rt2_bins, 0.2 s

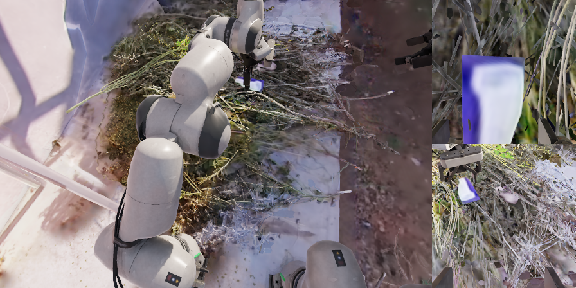R 688 -382 422, 34 67 -66, 89 -46 0, 89. L 744 74 185, -4 -2 -100, -100 -1 4, 89. Camera 70 -1 923, 41 19 -89, 21 -97 -11

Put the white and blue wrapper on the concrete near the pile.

0 128 128 128 128 128 128 0 128 127 115 128 128 128 0
